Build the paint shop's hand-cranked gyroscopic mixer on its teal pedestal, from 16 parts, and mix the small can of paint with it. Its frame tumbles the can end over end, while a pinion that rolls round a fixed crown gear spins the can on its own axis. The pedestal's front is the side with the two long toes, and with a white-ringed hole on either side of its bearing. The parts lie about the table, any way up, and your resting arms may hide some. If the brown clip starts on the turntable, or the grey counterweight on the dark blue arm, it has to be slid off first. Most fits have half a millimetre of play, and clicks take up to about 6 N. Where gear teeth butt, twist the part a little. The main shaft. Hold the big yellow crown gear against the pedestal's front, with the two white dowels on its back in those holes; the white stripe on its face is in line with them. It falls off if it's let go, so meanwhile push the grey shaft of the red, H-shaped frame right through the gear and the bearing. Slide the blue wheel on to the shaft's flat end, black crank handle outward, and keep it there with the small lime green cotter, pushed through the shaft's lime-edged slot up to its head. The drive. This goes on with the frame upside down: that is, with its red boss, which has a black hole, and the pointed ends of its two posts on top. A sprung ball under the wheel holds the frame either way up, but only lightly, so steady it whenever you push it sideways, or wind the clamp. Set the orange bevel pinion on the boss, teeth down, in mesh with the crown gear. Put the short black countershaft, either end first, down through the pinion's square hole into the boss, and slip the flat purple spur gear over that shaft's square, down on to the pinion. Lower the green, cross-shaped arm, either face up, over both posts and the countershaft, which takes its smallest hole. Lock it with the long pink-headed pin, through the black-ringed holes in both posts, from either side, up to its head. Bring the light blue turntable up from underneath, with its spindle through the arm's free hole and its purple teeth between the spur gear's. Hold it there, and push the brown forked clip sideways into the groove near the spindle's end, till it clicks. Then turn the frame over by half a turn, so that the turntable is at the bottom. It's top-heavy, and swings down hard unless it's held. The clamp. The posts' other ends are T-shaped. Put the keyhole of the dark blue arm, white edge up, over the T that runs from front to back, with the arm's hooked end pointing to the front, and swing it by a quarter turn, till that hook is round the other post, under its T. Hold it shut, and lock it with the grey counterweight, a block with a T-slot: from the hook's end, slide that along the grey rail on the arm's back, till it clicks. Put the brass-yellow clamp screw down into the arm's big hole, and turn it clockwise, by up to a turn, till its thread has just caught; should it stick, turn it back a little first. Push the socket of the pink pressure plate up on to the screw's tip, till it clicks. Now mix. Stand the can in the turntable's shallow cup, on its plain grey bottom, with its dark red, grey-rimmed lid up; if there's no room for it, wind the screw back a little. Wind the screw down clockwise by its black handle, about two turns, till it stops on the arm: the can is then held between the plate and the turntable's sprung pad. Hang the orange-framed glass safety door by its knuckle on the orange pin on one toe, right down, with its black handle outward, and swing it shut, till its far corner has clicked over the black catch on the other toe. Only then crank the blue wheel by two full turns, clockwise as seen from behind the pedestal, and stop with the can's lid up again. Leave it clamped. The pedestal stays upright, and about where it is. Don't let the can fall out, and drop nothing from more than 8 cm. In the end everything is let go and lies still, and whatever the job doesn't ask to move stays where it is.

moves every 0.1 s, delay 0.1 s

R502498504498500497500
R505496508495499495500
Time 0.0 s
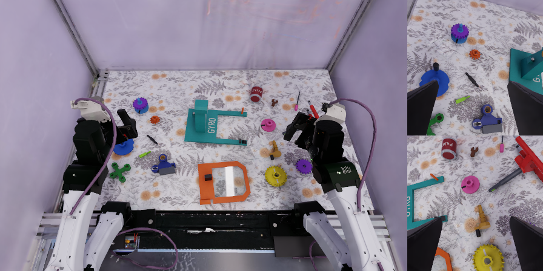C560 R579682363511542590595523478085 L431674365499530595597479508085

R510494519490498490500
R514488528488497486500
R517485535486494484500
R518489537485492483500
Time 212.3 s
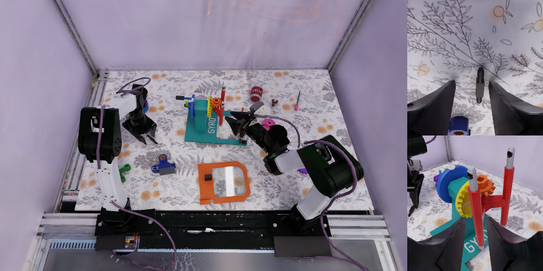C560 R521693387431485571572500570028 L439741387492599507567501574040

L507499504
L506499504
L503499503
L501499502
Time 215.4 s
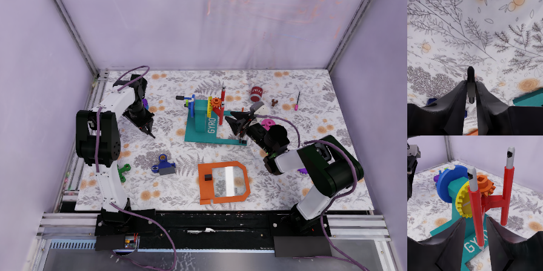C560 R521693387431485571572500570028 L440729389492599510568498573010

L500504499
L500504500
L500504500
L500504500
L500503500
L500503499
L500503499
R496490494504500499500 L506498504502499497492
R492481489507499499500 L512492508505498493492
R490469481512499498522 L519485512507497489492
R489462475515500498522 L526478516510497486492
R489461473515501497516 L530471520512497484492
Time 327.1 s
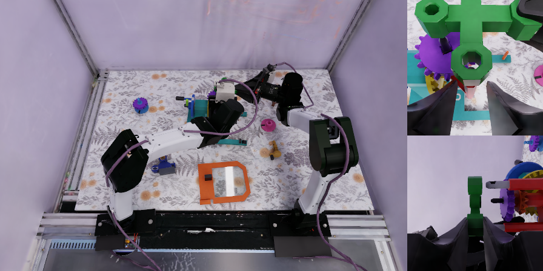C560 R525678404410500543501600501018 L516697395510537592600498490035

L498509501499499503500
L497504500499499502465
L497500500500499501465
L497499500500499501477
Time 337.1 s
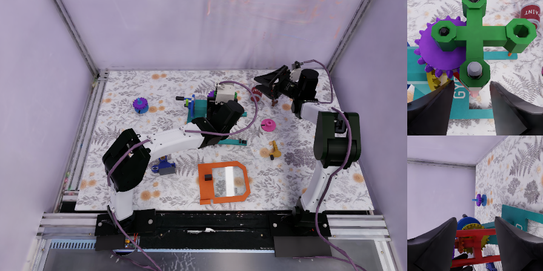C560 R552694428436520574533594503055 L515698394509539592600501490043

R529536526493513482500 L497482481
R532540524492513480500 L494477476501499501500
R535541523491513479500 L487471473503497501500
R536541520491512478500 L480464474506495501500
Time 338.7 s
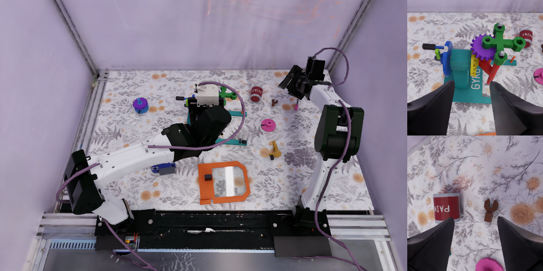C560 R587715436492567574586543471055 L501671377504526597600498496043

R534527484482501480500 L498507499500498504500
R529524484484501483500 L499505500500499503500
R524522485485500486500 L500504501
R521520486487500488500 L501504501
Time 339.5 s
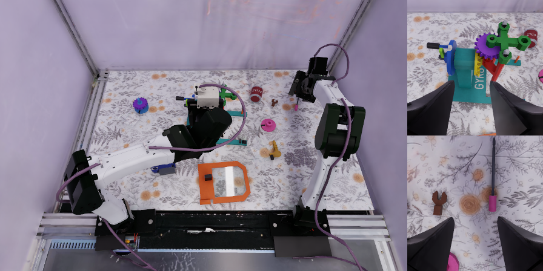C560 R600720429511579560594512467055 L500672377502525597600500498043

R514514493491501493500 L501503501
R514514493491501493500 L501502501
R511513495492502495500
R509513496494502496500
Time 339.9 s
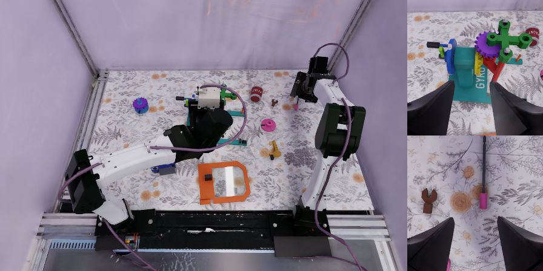C560 R602720428514581557594506468055 L501673377501526597600502498043

R507513497494502497500
R506513497495502498500
R505513497495502498500
R505513498495502498500
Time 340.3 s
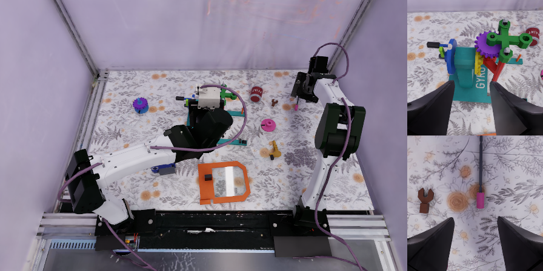C560 R603721428515581556594505467055 L501673377501526597600502498043

R505512498496502498500
R503508499497501499500
R502502499
R501498500
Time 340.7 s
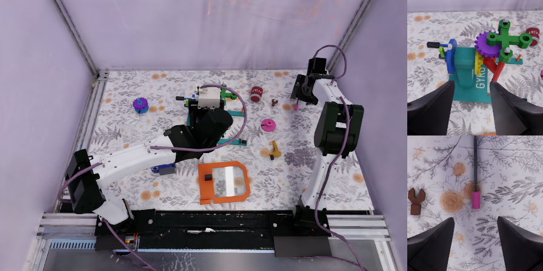C560 R604724427517583553594502466055 L501673377501526597600502498043

R500497501
hold
hold
hold
R499507502501500502471
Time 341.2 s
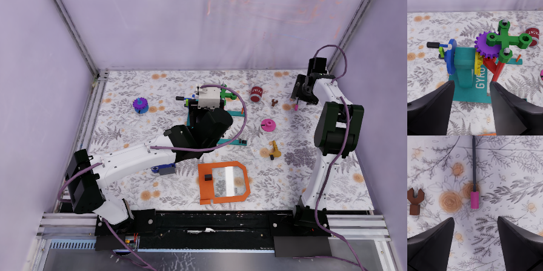C560 R604724427517583553594502466055 L501673377502526597600501498043

R499514503501500504471
R500523505502500506479
R499529506502500507500
R497533505502499508500
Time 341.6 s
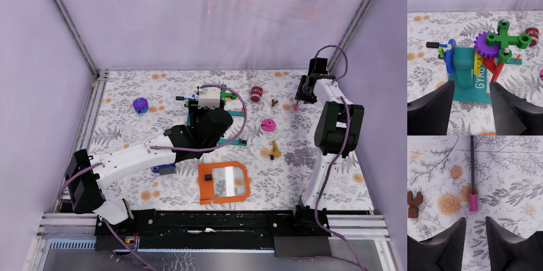C560 R605726428517583554594504465027 L501673377502526597600501498043

R495528503501499507500
R493523503502499506500
R493518504502499505500
R494518503502500505500
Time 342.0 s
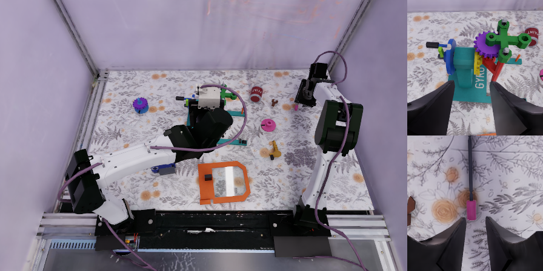C560 R606732429514583554594506466027 L501673377502526597600501498043

R494520502501500505500
R494520500501500504500
R494520500500500504500
R494519500500500504500
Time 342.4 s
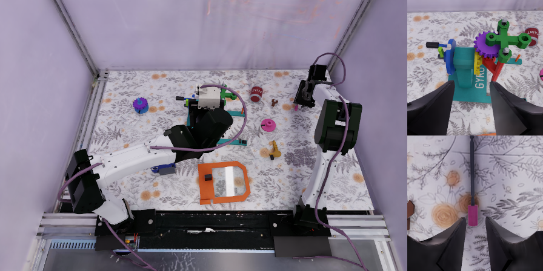C560 R605734430513583555594507466027 L501673377502526597600501498043

R494516500500500504500
R494513500501500504500
R494510499501500504500
R494509499501500503500
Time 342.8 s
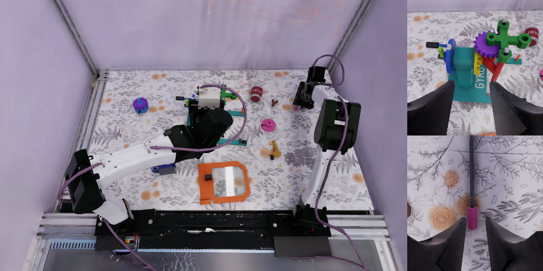C560 R605736430513583555594508466027 L501673377502526597600501498043

R494509498500500504500
R494509498500500504500
R495508498500500503500
R497506499
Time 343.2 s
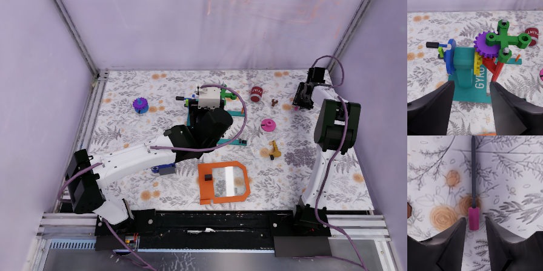C560 R604738430511583555594510467027 L501673377502526597600501498043

R498504500
hold
hold
hold
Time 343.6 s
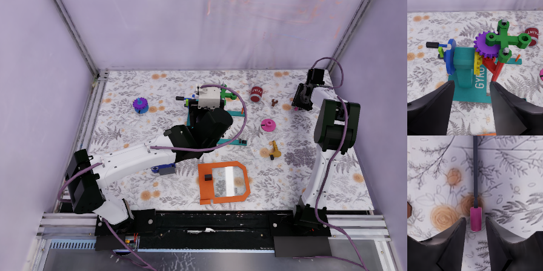C560 R604738430510583555594511466027 L501673377502526597600501498043

hold
R500500499499500500473
R500500499499500500473
R500500499499500500484
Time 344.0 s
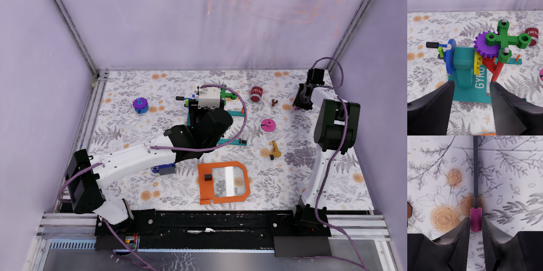C560 R604738430510583555594511466012 L501673377502526597600501498043

R500500499499500500489
R500500499500500500489
R500500499499500500489
R500487499
R500474500500500500490
R500465499
R501456500
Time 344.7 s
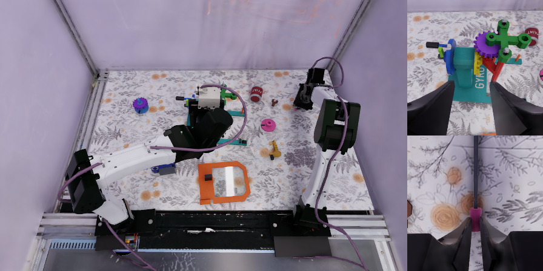C560 R604738429510584553593510466012 L501673377502526597600501498043

R501459502
R501463503504500499490
R501467503505500499490
R501468504505500499490
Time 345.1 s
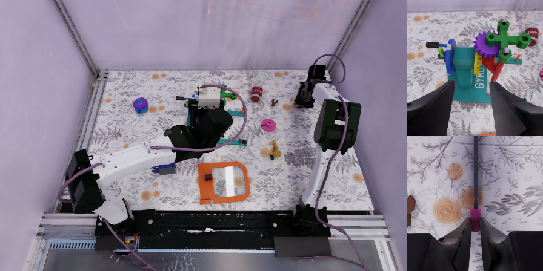C560 R604736428509586550593510466012 L501673377502526597600501498043

R501467506506501498490
R502466506506501498490
R502467508507501498490
R501474507506500499490
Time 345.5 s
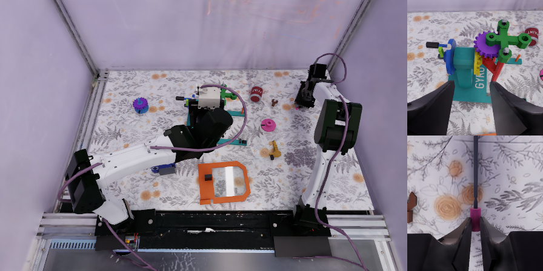C560 R604731428510585552593510466012 L501673377502526597600501498043

R501487504503500499490
hold
R499510498
R499511498
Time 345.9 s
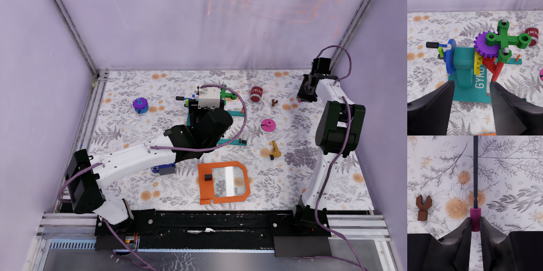C560 R604725430511582556593511466012 L501673377502526597600501498043

R500511498
R500511498
R500510498
R500510498
R500510498
R500509498
R500506499
R501503499
hold
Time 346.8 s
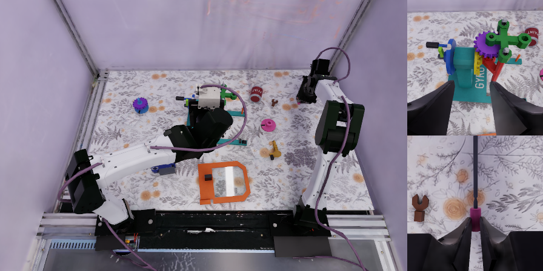C560 R604727430510583555593511466012 L501673377502526597600501498043

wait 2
R489495496501499500490 L496509506499500500500
R478490492 L492518511497501500500
R467484486501498501490 L486529516496503500485
R459472483504498502490 L482532520495503500485
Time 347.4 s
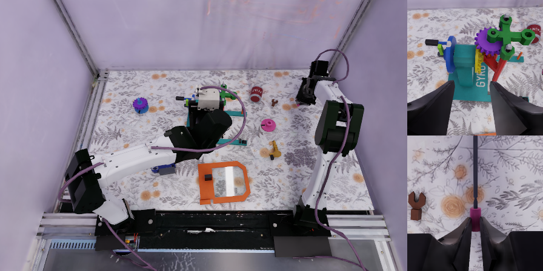C560 R601731427510585551593510466012 L499679379501529596600503498039

R456459483507497502490 L481531521496505499488
R469458489508499501490 L490513514498505496500
R473461488508500501490 L491509513500506495500
R472469483506500502490 L490508512500506494500
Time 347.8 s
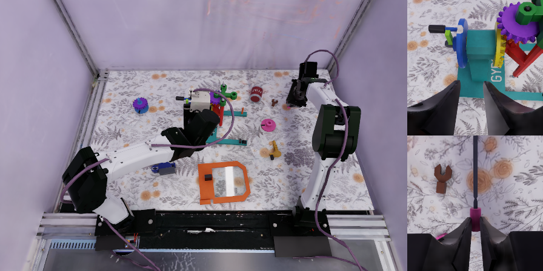C560 R591724423507584554594512469012 L492691383501536593600506496028

R466474474504500502490 L484515514499506495500
R472475482505499502490 L487509512500505495500
R471471482506499502490 L495504513501505495500
R472472479506500502490 L502501514503505495500
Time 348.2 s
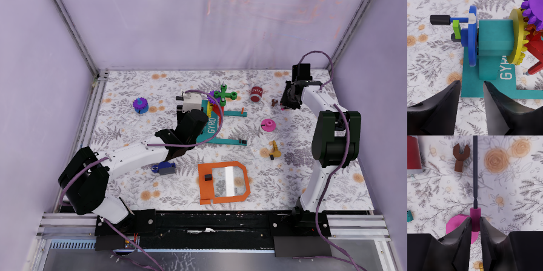C560 R581719417505583556595514471012 L486700386504540592600505493028

R469475471505500503490 L501503517503504495500
R473477479505499502490 L500503514503503497500
R472474481506499503490 L502506515502503498500
R472474482505500503490 L505508515502503499500
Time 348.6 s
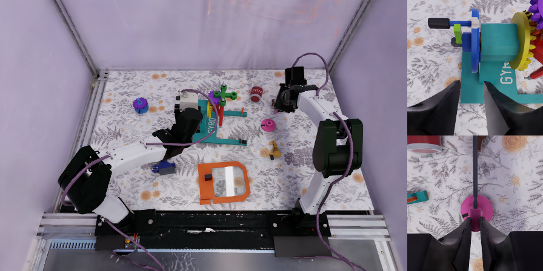C560 R573714410502582558595516473012 L486702390507539592600502491028

R466475476504499503490 L505510518
R472477481504499503490 L503507514
R472476480504499503490 L503505512
R474477478503500504490 L503501510
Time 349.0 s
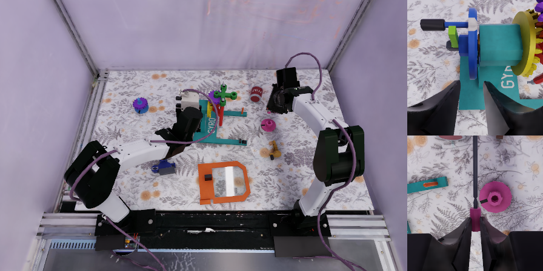C560 R563709405498580560595519476012 L486705393508539592600502490028

R469477473503499504490 L503502512
R473480477503499503490 L502502510
R474479475503499504490 L501501509
R476479474503500504490 L502499508
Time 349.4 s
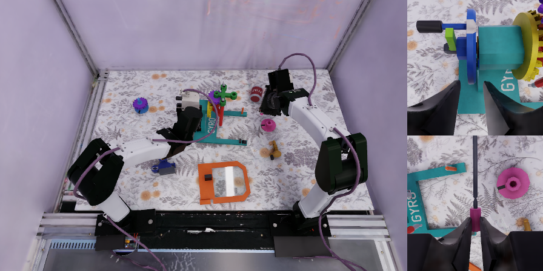C560 R554704400495579562595523479012 L487707394508539592599502490028

R472478468502499504490 L502498508
R478481474502499504490 L501499507
R479480473503499504490 L501498506
R481482471502500504490 L501497506
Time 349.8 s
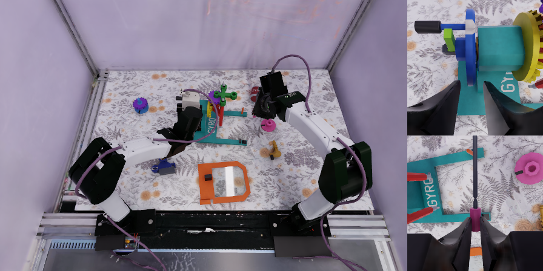C560 R546699393490577563595527482012 L487707395509538592599502490028

R476482464502500504490 L501497505
R479483470502499504490 L501497505
R482483469502499505490 L501497505
R485484469502500505490 L501498503
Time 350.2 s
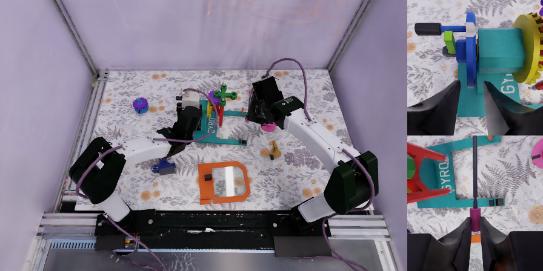C560 R538694385485575564594531486012 L487707396509538592599501490028

R482484462501499505490 L501497502
R484486469501499504490 L501497501
R482485472501499505490 L501497501
R480486474501500506490 L501497501
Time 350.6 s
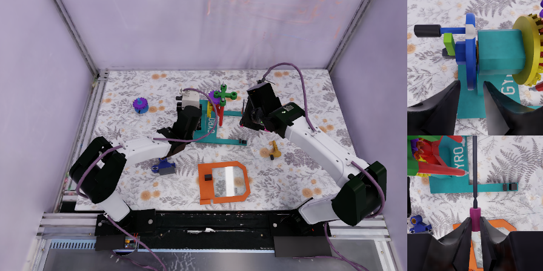C560 R533691377480574564593535488012 L487707396510537592599501489028

R473485471501499507490 L501497501
R468481470502498508490 L501498501
R472479475502499508490 L501498501
R477479481503500508490 L500498501
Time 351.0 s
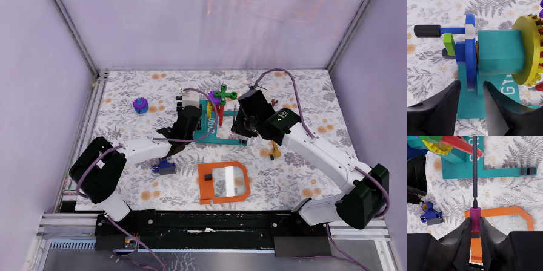C560 R524689368474574562592539492012 L487707396510537592599501489028

R481478486503500507490 L501498501
R484477490504500507490 L500498501
R485477495504500507490 L500498501500500499473
R487478498503500506490 L500499500500500499473
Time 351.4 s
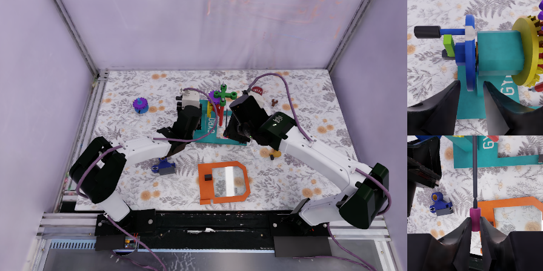C560 R517687363470573561590543494012 L487707396510537592599501489018

R489480501503500506490 L500500500500500500483
R490482501503500505490 L500500500500500500492
R493488503502500504490 L500500500500500500492
R495491506502500503490 L500500500500500500492
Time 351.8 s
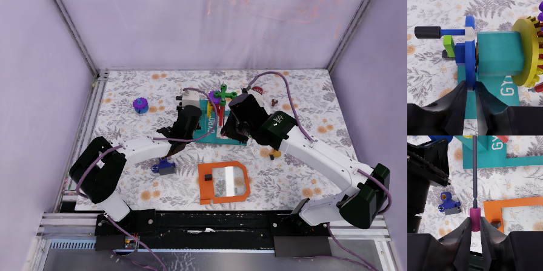C560 R515684363468571562589546494012 L487707396510537592599501489009

R496490509502500503490
R497489509502500503490
R496488507502500503490
R496488505502499503490
